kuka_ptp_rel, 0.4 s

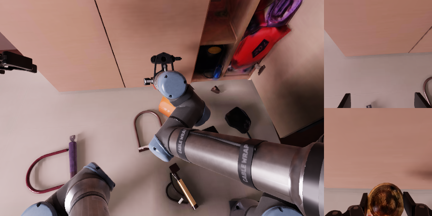R joints -35 -104 -121 -11 65 41, 544 19 148, 64 16 -75, 14 -99 -10, 53. L joints -44 -53 -111 -86 69 41, 373 384 408, 47 -2 -88, 1 -100 3, 88. Camera 72 -8 754, 48 2 -88, 1 -100 -1

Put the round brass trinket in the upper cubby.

R: PTP_REL {A1 -4.59, A2 8.72, A3 -7.63, A4 4.67, A5 1.15, A6 -3.68}
R: GRIP(13.6)
